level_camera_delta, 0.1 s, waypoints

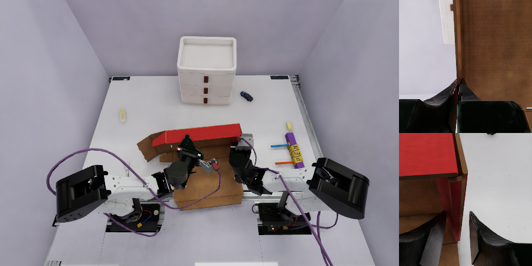R 159 757 387, 5 19 98, 100 -3 -5, 30. L -53 667 369, 35 5 93, 1 100 -5, 3. Camera 853, -1 86 51, 100 2 0

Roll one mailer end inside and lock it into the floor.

R494501502498498501470 L511513496494507503497
